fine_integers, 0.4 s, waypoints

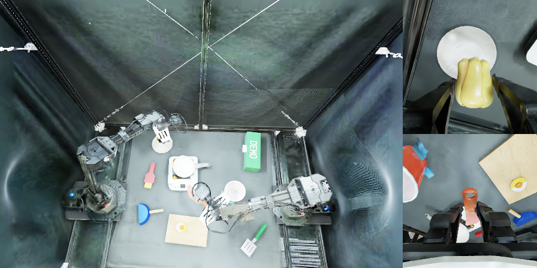R -39 -47 143, 24 22 -95, -71 71 -1, 22. L 323 209 99, 1 0 -100, -88 -48 0, 44. Camera -206 16 1263, 43 -2 -90, 2 -100 3
-3921,-4660,14278,-10854,26110,1606,2167,32332,20891,9900,-27009,16036,-92,4383

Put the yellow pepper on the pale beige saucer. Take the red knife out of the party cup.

-14301,-609,8348,-16326,20528,4374,0,32880,21889,6396,-27245,15502,2,0
